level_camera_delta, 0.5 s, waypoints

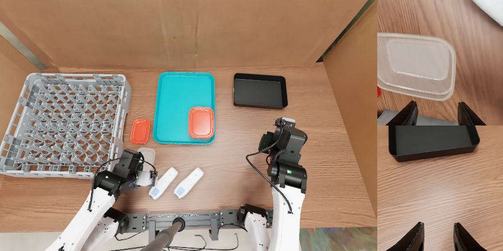R 300 710 243, 20 70 69, 97 -2 -26, 21. L -219 852 130, 3 96 28, -13 28 -95, 34. Camera 945, -1 93 37, 100 1 0

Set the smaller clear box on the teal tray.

R500500500500500500501 L500564499500500500501
